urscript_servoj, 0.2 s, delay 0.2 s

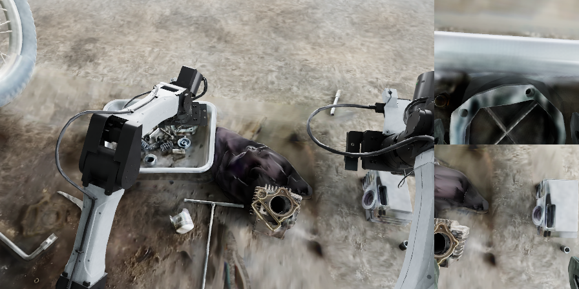R joints -13 78 98 -85 -6 -11, 272 -299 304, 44 0 -90, -1 -100 -1, 98. L joints -16 137 111 -39 -12 -23, 550 135 33, 46 9 -88, 18 -98 -1, 98. Camera -100 -39 830, 58 6 -81, 11 -99 0
servoj([-0.2340, 1.3552, 1.7091, -1.4798, -0.1049, -0.1956]) # right
rq_move(0) # right
servoj([-0.2750, 2.3990, 1.9409, -0.6760, -0.2160, -0.4019]) # left
rq_move(1) # left

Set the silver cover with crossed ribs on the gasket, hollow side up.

servoj([-0.2762, 2.3943, 1.9241, -0.6662, -0.2149, -0.4121]) # left
rq_move(41) # left
